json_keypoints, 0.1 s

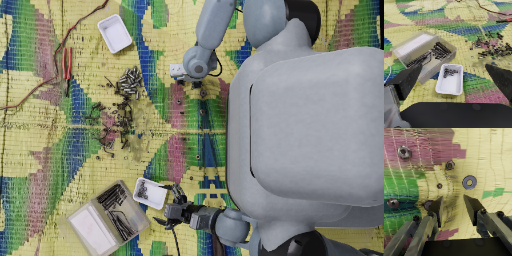R 156 -241 28, 0 0 -100, 9 -100 0, 36. L 292 202 223, 79 -14 -59, -18 -98 -1, 101. Camera 174 20 1358, 0 -6 -100, -100 0 0
{"right": {"points": [156.6, -241.4, 147.9, 153.5, -213.0, 28.0, 158.8, -269.1, 27.8]}, "left": {"points": [197.1, 218.9, 294.0, 281.5, 142.3, 222.7, 303.2, 261.7, 223.4]}}

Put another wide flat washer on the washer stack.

{"right": {"points": [166.3, -252.5, 147.1, 163.7, -224.3, 27.1, 168.8, -280.9, 27.1]}}
